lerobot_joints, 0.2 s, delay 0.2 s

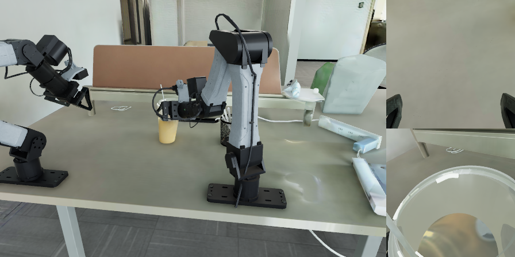R joints 33 95 31 44 -17 7, 327 -33 108, 59 74 -32, 72 -66 -21, 93. L joints -18 40 43 -56 0 0, 198 248 168, 58 -18 -79, -30 -96 0, 98. Camera -596 -260 454, 91 14 -40, 15 -99 0
{"right_j1.pos": 33.5, "right_j2.pos": 94.7, "right_j3.pos": 31.2, "right_j4.pos": 43.9, "right_j5.pos": -17.2, "right_j6.pos": 6.8, "right_grip.pos": 95, "left_j1.pos": -17.7, "left_j2.pos": 40.0, "left_j3.pos": 43.1, "left_j4.pos": -55.5, "left_j5.pos": -0.3, "left_j6.pos": -0.2, "left_grip.pos": 99}

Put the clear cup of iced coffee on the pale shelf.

{"right_j1.pos": 33.4, "right_j2.pos": 95.9, "right_j3.pos": 32.5, "right_j4.pos": 44.0, "right_j5.pos": -17.0, "right_j6.pos": 6.9, "right_grip.pos": 87, "left_j1.pos": -17.7, "left_j2.pos": 40.0, "left_j3.pos": 43.1, "left_j4.pos": -55.5, "left_j5.pos": -0.3, "left_j6.pos": -0.2, "left_grip.pos": 100}
